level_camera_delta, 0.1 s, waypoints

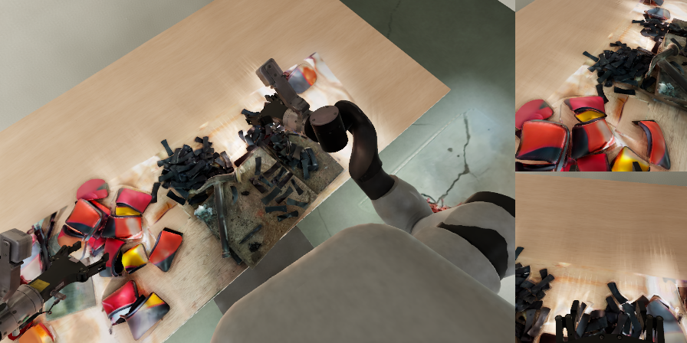R 5 675 413, -55 60 58, 71 -3 71, 71. L -386 687 38, 27 74 62, 94 -6 -34, 71. Camera 834, 0 95 32, 100 0 0

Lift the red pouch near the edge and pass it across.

L472520422486537498500
